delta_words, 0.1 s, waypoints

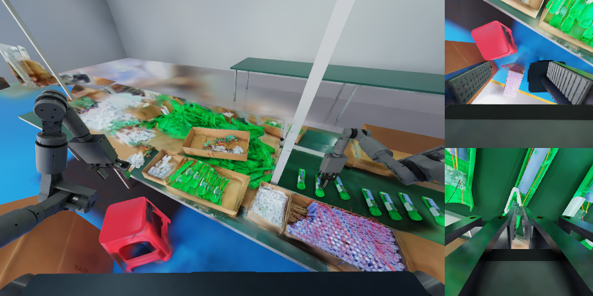R 573 728 511, 1 98 -18, 100 -1 -1, 9. L -419 479 373, 2 100 2, 100 -2 -2, 81. Base. Camera 774, 0 66 75, 100 1 0

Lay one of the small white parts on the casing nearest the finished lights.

R left 2 up 2 away 4 tipaway 1 ccw 3 close 1 L left 1 near 1 tipaway 0 B500500500
